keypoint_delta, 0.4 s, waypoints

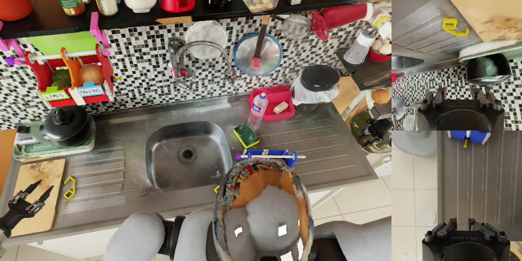R 634 825 476, 0 100 0, -17 0 99, 20. L -547 866 328, 34 26 90, -92 -10 38, 50. Camera 1127, 0 84 55, 100 0 0

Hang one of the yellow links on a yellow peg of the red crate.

R500500500501500495499500504 L477577504519592457517577431
